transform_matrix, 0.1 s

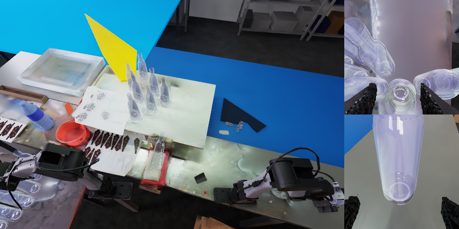R 10 -727 72, 2 -92 -40, -100 -2 0, 94. L -7 737 132, -1 69 -72, 100 2 0, 51. Camera -180 -20 960, 57 4 -82, 5 -100 -1
right matrix: 0.009 -1.000 0.016 0.010 -0.400 -0.019 -0.916 -0.727 0.917 0.002 -0.400 0.072; gripper: 0.094
left matrix: -0.009 1.000 -0.014 -0.007 0.719 0.016 0.694 0.737 0.694 -0.004 -0.720 0.132; gripper: 0.051

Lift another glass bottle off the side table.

right matrix: 0.014 -1.000 0.024 0.012 -0.397 -0.027 -0.917 -0.727 0.918 0.003 -0.397 0.074
left matrix: -0.010 1.000 -0.014 -0.007 0.719 0.017 0.694 0.737 0.694 -0.003 -0.720 0.132; gripper: 0.052
